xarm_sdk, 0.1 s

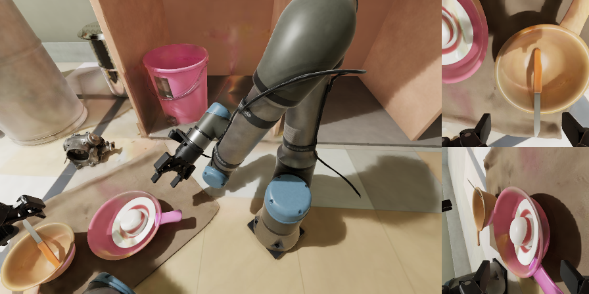R 302 -65 129, -3 83 -56, 2 -56 -83, 87. L 363 292 174, 26 -1 -97, -20 98 -7, 87. Camera -128 -12 692, 57 -39 -72, -59 -81 -3
right.set_servo_cartesian([301.8, -64.7, 128.8, -123.8, 0.0, 1.9])
right.set_gripper_position(844)
left.set_servo_cartesian([363.0, 291.5, 174.0, -176.1, 14.5, -167.6])
left.set_gripper_position(848)

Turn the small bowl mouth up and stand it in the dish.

right.set_servo_cartesian([301.8, -64.7, 128.8, -123.7, 0.0, 1.9])
right.set_gripper_position(846)
left.set_servo_cartesian([361.1, 237.9, 155.0, -170.7, 7.8, -161.2])
left.set_gripper_position(850)
